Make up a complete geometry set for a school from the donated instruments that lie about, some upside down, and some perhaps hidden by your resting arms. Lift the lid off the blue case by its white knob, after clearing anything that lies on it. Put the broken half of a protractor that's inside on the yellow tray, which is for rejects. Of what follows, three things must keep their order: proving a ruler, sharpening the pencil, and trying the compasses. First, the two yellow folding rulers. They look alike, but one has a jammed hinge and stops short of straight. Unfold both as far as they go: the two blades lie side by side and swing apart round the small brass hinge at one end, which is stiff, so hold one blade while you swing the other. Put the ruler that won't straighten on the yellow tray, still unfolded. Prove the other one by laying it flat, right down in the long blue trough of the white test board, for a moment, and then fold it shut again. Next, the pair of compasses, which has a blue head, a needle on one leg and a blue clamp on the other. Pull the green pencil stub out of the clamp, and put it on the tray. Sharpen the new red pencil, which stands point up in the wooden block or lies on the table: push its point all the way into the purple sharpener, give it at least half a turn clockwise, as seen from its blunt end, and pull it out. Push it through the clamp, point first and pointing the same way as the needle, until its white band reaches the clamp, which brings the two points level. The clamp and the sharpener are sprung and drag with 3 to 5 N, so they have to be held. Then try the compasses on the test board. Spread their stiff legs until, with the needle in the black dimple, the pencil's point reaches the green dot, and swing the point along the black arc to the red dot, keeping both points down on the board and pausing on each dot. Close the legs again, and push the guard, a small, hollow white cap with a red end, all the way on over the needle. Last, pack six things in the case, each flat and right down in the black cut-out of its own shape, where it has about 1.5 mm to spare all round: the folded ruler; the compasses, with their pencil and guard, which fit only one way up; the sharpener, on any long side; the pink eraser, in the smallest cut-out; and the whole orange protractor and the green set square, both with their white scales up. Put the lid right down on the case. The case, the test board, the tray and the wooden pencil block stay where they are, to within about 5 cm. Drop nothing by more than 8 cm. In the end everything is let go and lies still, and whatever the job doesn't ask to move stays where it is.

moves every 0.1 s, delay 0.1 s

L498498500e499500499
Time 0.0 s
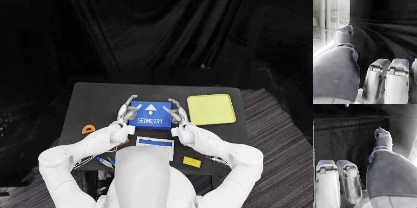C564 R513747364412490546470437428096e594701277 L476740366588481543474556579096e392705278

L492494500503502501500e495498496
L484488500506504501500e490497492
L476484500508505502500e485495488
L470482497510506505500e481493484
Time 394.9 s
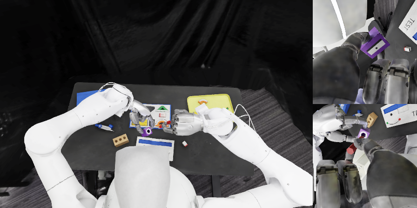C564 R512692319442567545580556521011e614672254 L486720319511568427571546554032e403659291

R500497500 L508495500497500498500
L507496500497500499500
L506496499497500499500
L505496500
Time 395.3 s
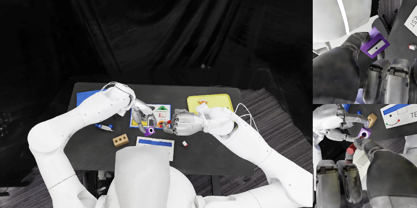C564 R512691319442567546581554522011e614669253 L489717319513564425571547552032e405660293

L505496500498500500500
Re500493499 L505497500498500500500e500508502
Re500492499 L504498500498500499500e499509502
L503498500
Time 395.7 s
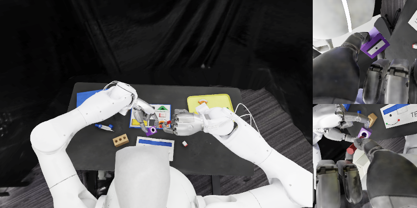C564 R512691318442567546581555522011e614668253 L491716319514562423572548551032e406662294

L504497500499500499500
L503498500499499500500
L503499499498500500500
L503499500
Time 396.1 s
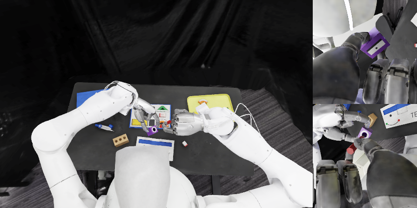C564 R512691318442567546581555522011e614668253 L492715319515560422572548550032e406662294

L502498500
L502498500499500499500
L503498500e500506501
Re499493499 L503498500498499500500
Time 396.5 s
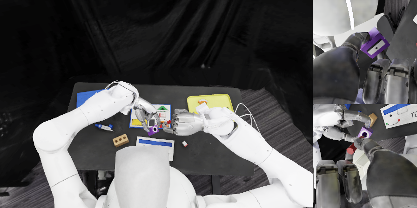C564 R512691319442567546581555522011e614667253 L493714319515559421573548549032e407663294

Re499492499 L502499500
L503498500
L503498500499500499500
L502499500
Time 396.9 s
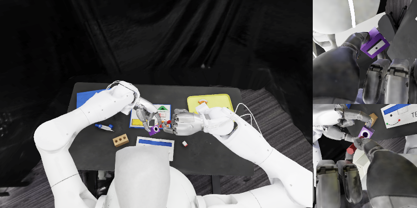C564 R512691318442567546581555522011e613666253 L494713319516558420572549549032e408664295

hold
hold
hold
hold
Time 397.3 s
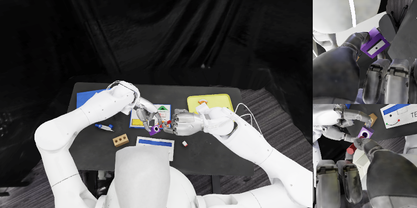C564 R512691319442567546581555522011e613666253 L495713319516557419572549549032e408664295

hold
R498503500
R496505500500501501490 L500500500499499500500
R495508500
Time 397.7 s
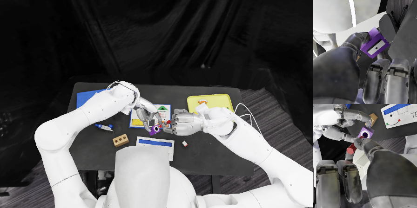C564 R511691319442567546581555522011e613666253 L495713319516557419572549549032e408664295

R495509500
R495509499
R495508499
R496507500
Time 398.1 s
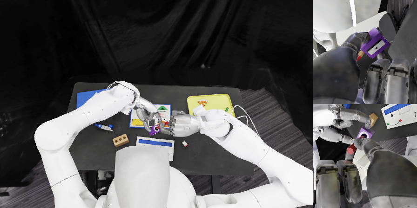C564 R509695318442567547580555521011e613666255 L495713319517557419572549549032e408664295

R497507500e498493503
R497506500e498491503
R497503500
R497504499
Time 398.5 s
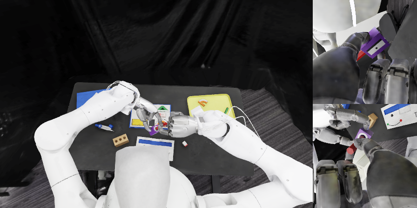C564 R507697319442567546580556521011e612664256 L495713319517556419572549549032e408664295

R498504499
R498504500
R498504500
R498504500
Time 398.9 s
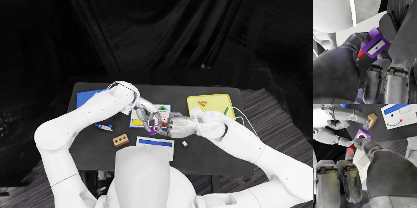C564 R506699318442567546581555521011e612664257 L495713319517556419572549549032e408664295

R498503500
R498503500e498492502
R498503500e498491502
hold
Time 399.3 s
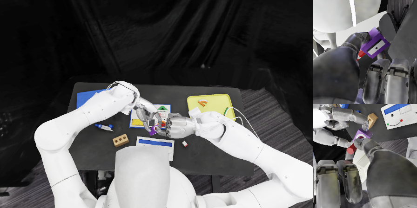C564 R506700318442567546580556521011e611662258 L495713319517556419572549549032e408664295

R499502500
R499503500
R498503500
R499502499
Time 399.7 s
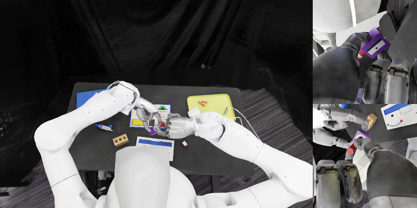C564 R505701318442567546581555521011e611662258 L495713319517556419572549549032e408664295

R499502499
R498503500
R498503500e498493503
R499502500e498492502
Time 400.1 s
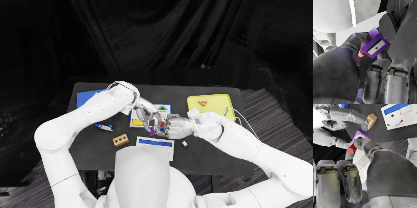C564 R504702318442567547580555521011e611662259 L495714320517557419572549549032e408664295

hold
hold
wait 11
R499502499
R499503499
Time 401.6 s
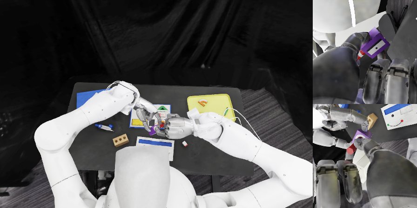C564 R504702318442567547580556521011e610660259 L494714320516557419572549549032e408664295

R499503499
R499502499 L501498499
L501498499
L502498499
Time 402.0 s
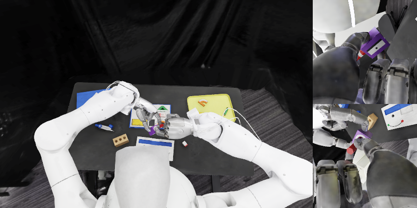C564 R504702319442566547580556521011e610660259 L494714320516557419571550549032e407664295

L502497499
L502497500
L502498500
R500502499 L502498499
R500502499 L501497499
L501497499
L502498499
L502498500
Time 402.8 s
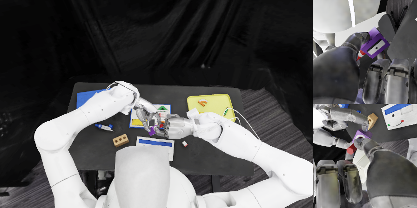C564 R504702318442566547580556521011e610660260 L494714320516557419571550549032e408664295

L502498500
L502497499
R500502499 L501497499
R500506503499502500491 L501502503501499500500
R500511506497504501491 L500507507501498501500
R500513507497504502491 L500509508501498501500
R500513508497503502491 L500509508501498502500
R500513507497503501491 L500509507501498502500
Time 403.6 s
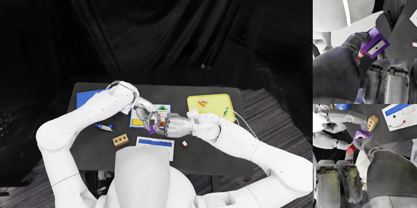C564 R504706322442566548580559515011e609661261 L494718323517559421569551552032e408665295

R500513507497504501491 L500509507502498502500
R500508504498502501491 L500505505
R500508504498502501491 L500505504500499501500
R500511506497503502491 L500508506501498502500
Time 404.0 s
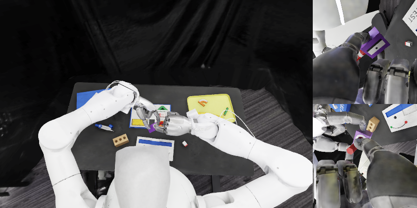C564 R504710324443567548579561509011e608662264 L493721325517561422566552555032e409666296

R500513507497504502491 L500509507502498502500
R500513507497504502491 L500509508501498502500
R500512507496503502491 L500509508501498502500
R500512507496503502491 L500509507501498502500
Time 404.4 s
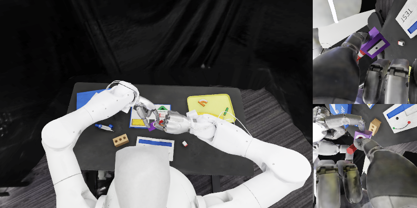C564 R504715328443567548577564501011e607663266 L493725329517563424562553558032e411667297

R500508504 L500505504
R500508504498502501491 L500505504501499501500
R500511506497503502491 L500507507502498502500
R500512507496504502491 L501508508502498503500
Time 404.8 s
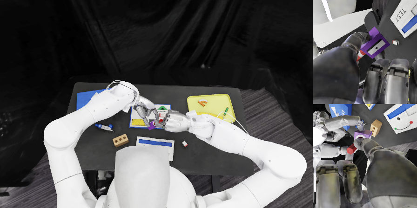C564 R504718331443567548575566496011e606664269 L492728331517565426559554560032e412668297

R501513507495504502491 L501509508501498502500
R501513507495503502491 L501509507501498502500
R500510505497502501491 L501506505501498502500
R500509505497503501491 L501506506501498502500
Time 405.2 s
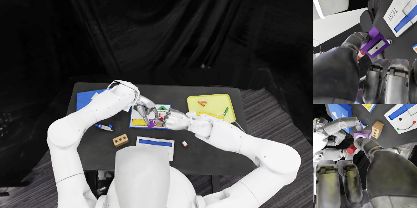C564 R504723334444568547572568487011e604666272 L492732335517567428555555563032e414669298

R501511507495504502491 L502507508502497502500
R502512508494504502491 L502508508502497502500e508496502
R502512508495504502491 L502508508501498502500e509496502
R501509506496503502491 L502506506501498502500
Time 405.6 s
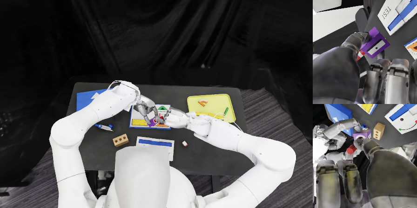C564 R505727338444570545569569478011e603668274 L492736338517569430550555567032e417669299

R502509506494504502491 L503506506501498502500
R503510507493505502491 L504506508502498502500
R503510508493505502491 L504506508502497503500
R503508506494504502491 L503505506501497502500
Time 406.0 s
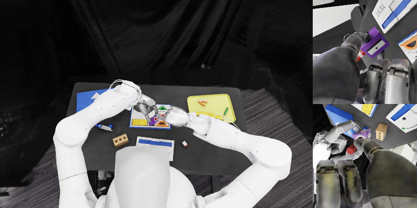C564 R506730342445572543564569466011e601669276 L493739341517572432545556570032e420669300

R504508506493505501491 L505504506502498502500
R505508508490506502491 L506504508502497503500e512495502
R505506507491505502491 L506503507501497502500e511495502
R505505506491507501491 L506501507503497503500
